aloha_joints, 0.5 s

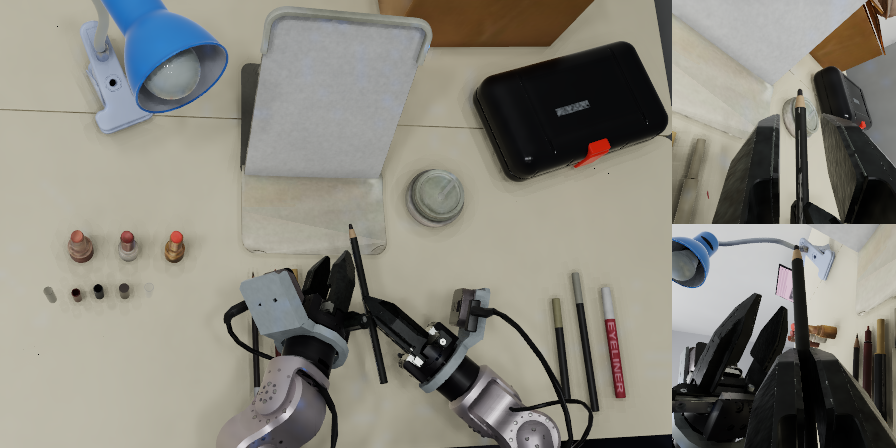R joints -10 -17 2 0 92 42 10, 299 -24 87, 65 76 0, 16 -14 -98, 7. L joints -17 3 -14 -24 -69 26 39, 336 22 113, 89 -33 -31, 4 -62 79, 24. Camera 142 206 874, 29 -23 -93, -2 -97 23
[-0.292, 0.059, -0.253, -0.417, -1.206, 0.457, 0.684, 0.29, -0.172, -0.294, 0.033, 0.006, 1.603, 0.725, 0.182, 0.09]

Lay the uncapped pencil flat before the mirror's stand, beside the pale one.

[-0.303, 0.040, -0.274, -0.381, -1.181, 0.439, 0.669, 0.29, -0.172, -0.294, 0.033, 0.006, 1.603, 0.725, 0.182, 0.00]
